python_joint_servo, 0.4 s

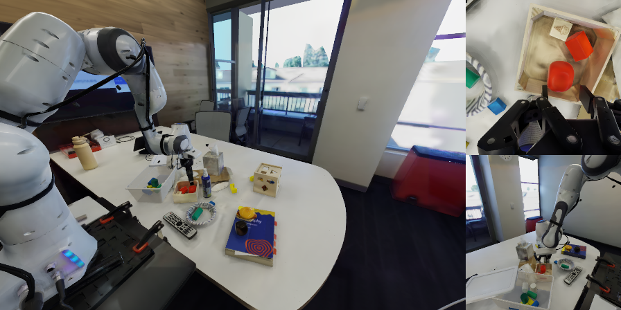R joints 7 42 0 -121 -12 164 58, 553 72 97, 3 -4 -100, 66 75 -1, 48. Camera -7 -537 643, 78 45 -43, 50 -87 -1
arm.servo_j([0.122, 0.736, -0.007, -2.115, -0.204, 2.871, 1.006])
arm.gripper.move(0.048)

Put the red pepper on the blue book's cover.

arm.servo_j([0.145, 0.742, -0.028, -2.125, -0.183, 2.907, 1.013])
arm.gripper.move(0.057)
